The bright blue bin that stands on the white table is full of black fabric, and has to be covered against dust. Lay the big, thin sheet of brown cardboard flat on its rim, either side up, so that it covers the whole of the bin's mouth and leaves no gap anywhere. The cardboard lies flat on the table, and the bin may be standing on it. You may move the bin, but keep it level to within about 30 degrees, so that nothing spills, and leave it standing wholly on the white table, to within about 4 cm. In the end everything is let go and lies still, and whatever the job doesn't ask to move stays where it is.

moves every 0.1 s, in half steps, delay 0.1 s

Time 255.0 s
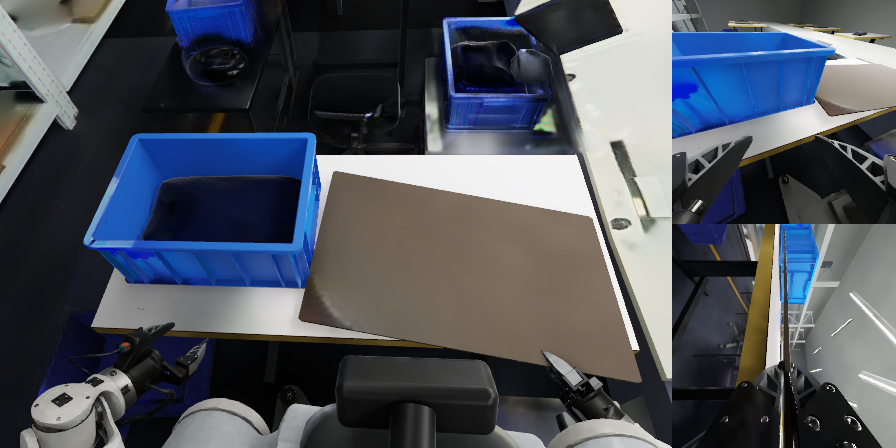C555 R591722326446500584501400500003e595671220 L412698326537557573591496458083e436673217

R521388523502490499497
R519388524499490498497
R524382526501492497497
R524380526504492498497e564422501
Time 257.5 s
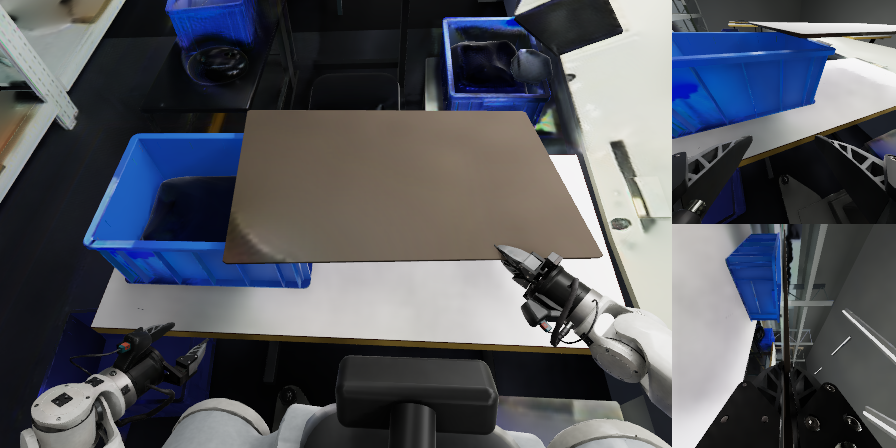C555 R558674360431501573500400502003e626641247 L412698326537557573591496458083e436673217

R398488537
R376488526504496503497
R373484516505498502497
R370490502e438590523
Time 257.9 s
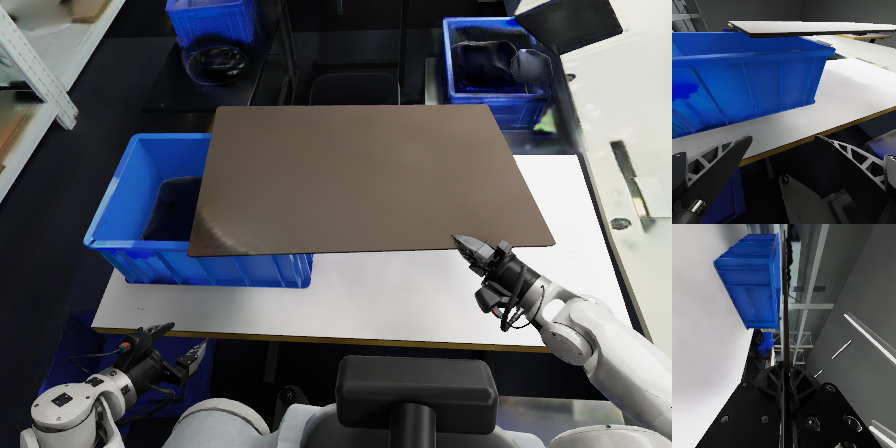C555 R533675366431501572499400501003e616662251 L412698326537557573591496458083e436673217

R368492492e430586521
R370492488
R370492488502500504498
R367494487
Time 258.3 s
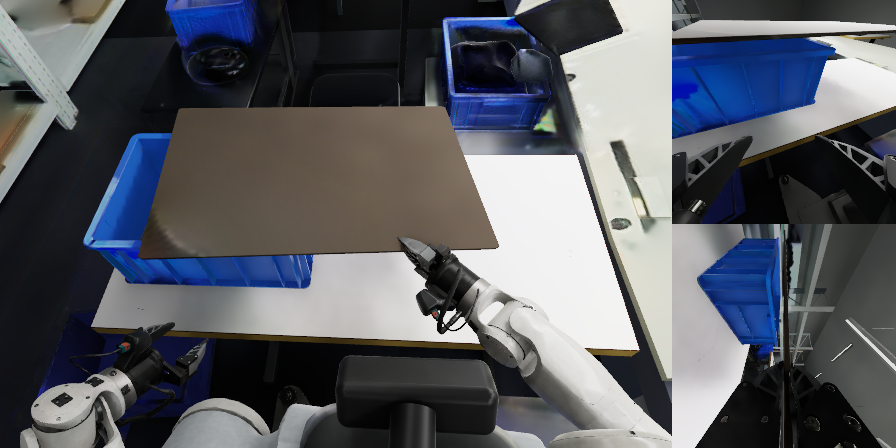C555 R507675364431500573500400500003e601677257 L412698326537557573591496458083e436673217

R367496486499500503497
R376500487
R384502488501502502497
R399506492e415534515
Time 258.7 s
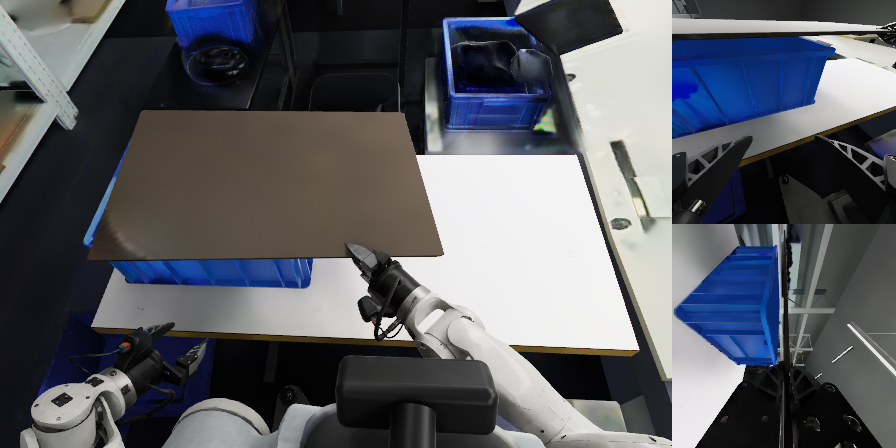C555 R486675362433500574500400500003e587685261 L412698326537557573591496458083e436673217

R410510490e423526508
R434514494500502500498
R449514493
R469508496
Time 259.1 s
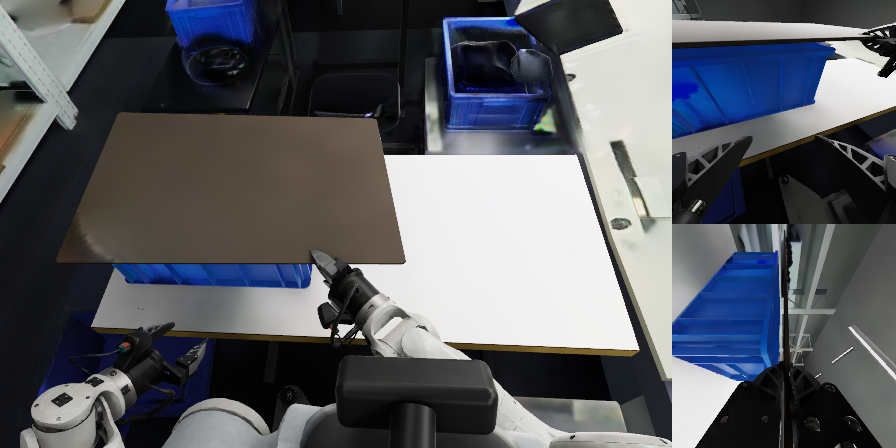C555 R472678360433500574500400500003e575689263 L412698326537557573591496458083e436673217

R478502496
R489498501
R494496501
R498496501
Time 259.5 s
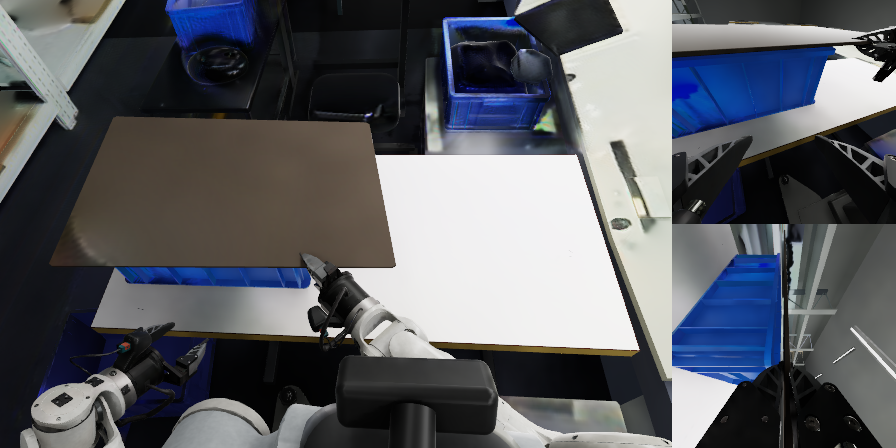C555 R469679360433500574500400500003e573690263 L412698326537557573591496458083e436673217

R498496501
R498496501
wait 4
R500502500
R498506501
R497514504
R496520505
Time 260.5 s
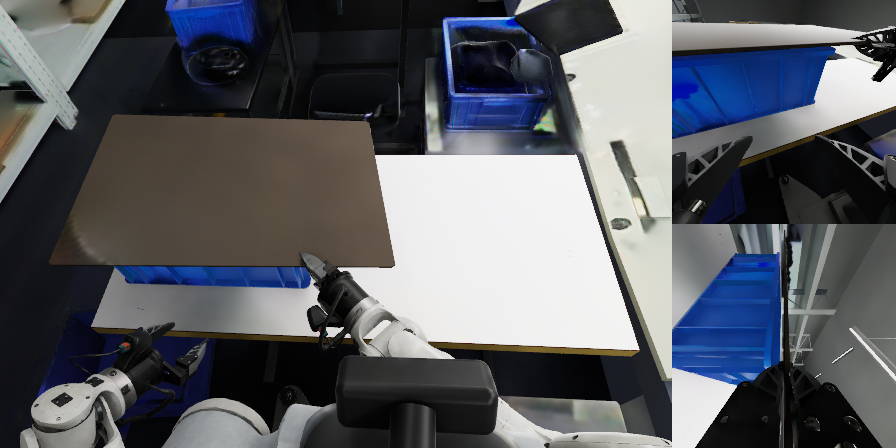C555 R469679360433499574501400500003e572690264 L412698326537557573591496458083e436673217

R496518502500500500514
R496514500
R497510499498500501521
R499510498497500499512
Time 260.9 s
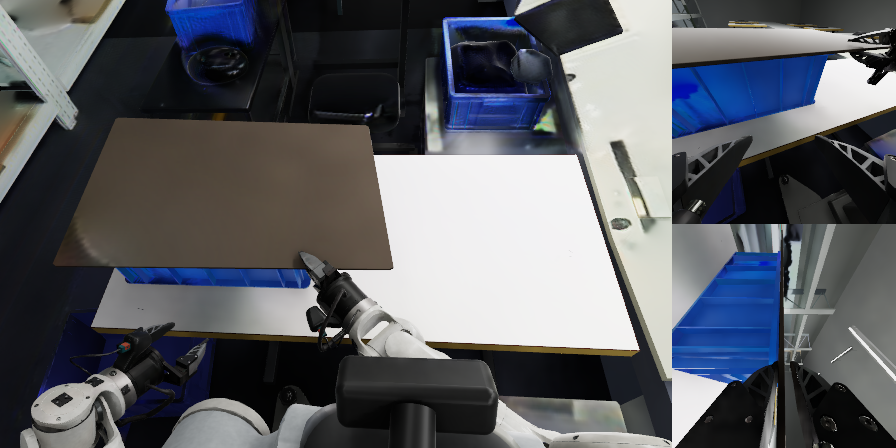C555 R468681361433498575502400499020e571690264 L412698326537557573591496458083e436673217

R499510498497500499507
R500510500
R500510500
R502510499
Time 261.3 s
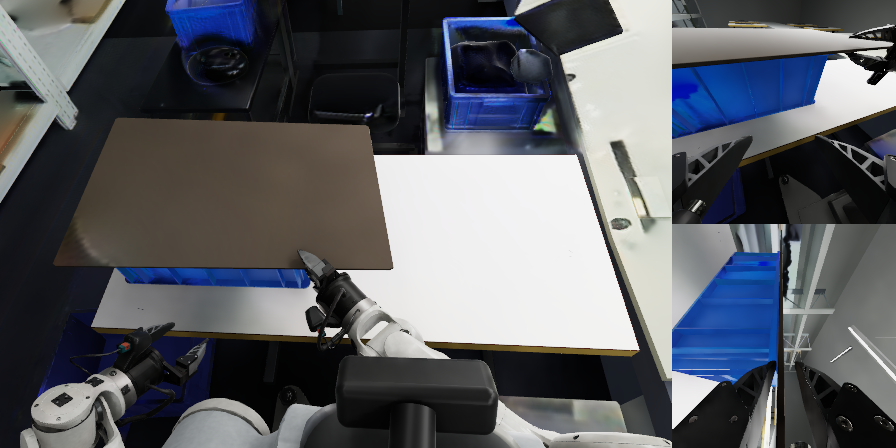C555 R468681361433498575502400499027e571690264 L412698326537557573591496458083e436673217

R502508499499500498508
R502506499499500498508
R513504486499498498505
R522502473500496500500
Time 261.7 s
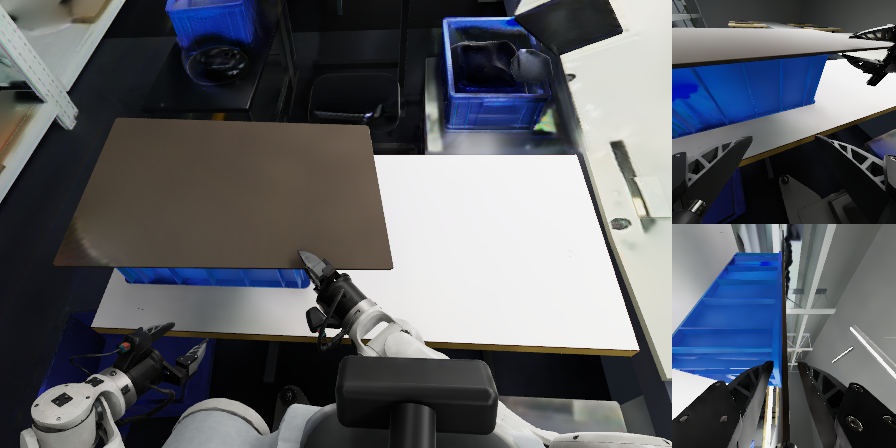C555 R469682359433499574501400500035e575689261 L412698326537557573591496458083e436673217

R535500459500492500500
R544498450500492500500
R551496447500492500500
R548496444501490502500
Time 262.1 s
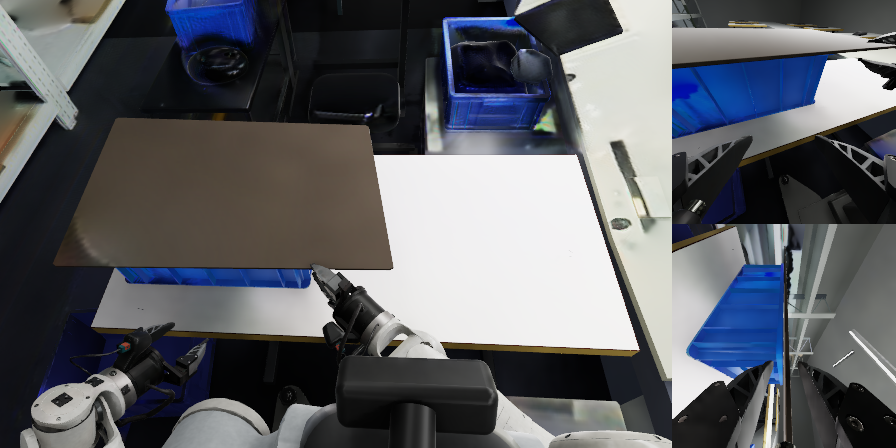C555 R477683350429500570501400500035e583687257 L412698326537557573591496458083e436673217

R539496457502492499500
R529498469
R515496485
R504498495
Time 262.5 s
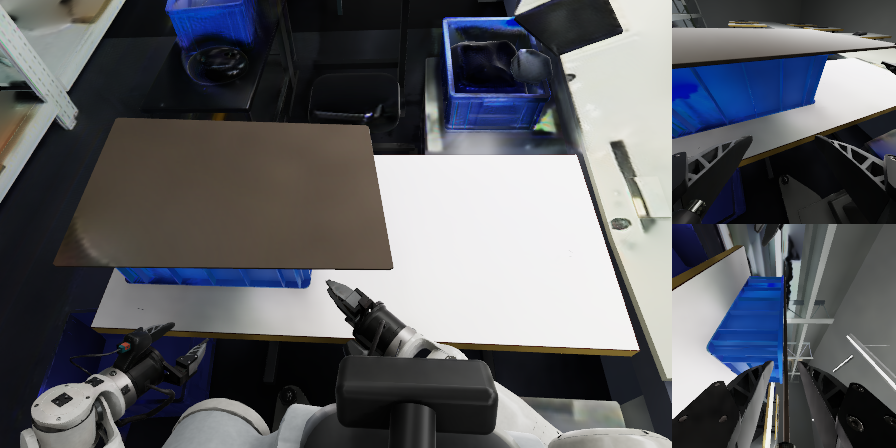C555 R483683344426500568500400500035e591684252 L412698326537557573591496458083e436673217

R501496502
R501496502
R501496502
hold
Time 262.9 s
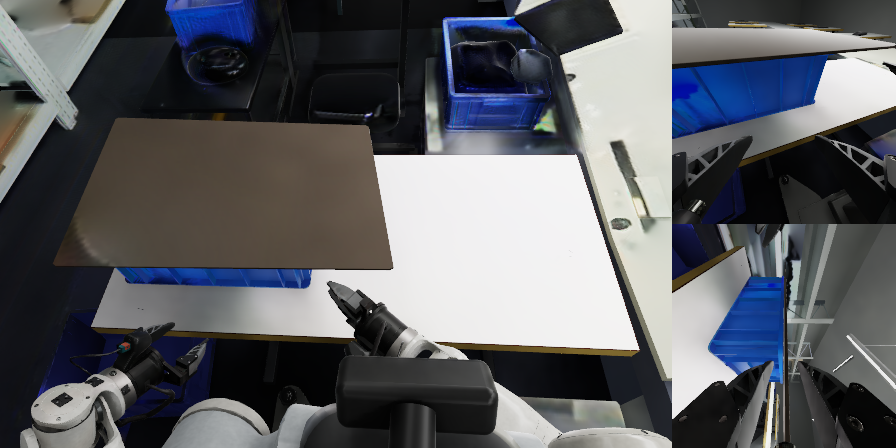C555 R483683344426500568500400500035e591684251 L412698326537557573591496458083e436673217

hold
hold
hold
hold
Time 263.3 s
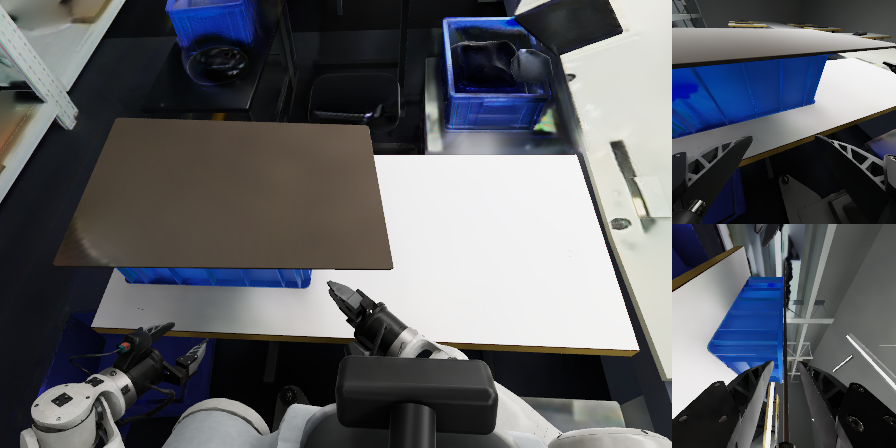C555 R483682344427500568500400500035e591684251 L412698326537557573591496458083e436673217

hold
hold
hold
hold
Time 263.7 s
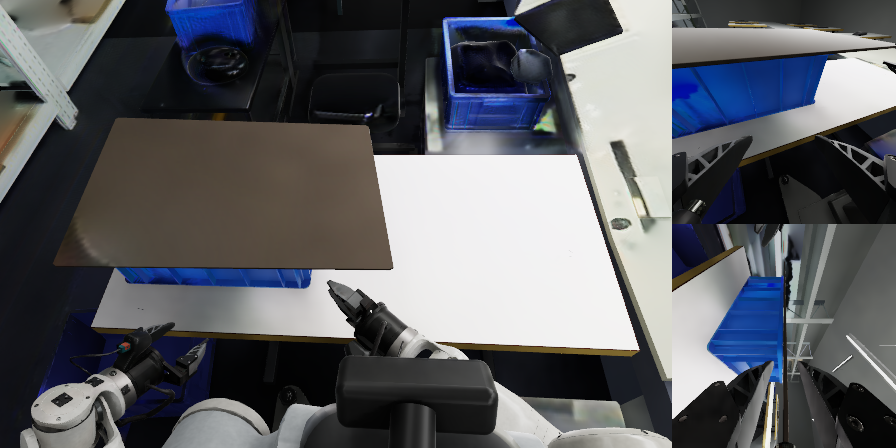C555 R483682344427500568500400500035e591684251 L412698326537557573591496458083e436673217

done
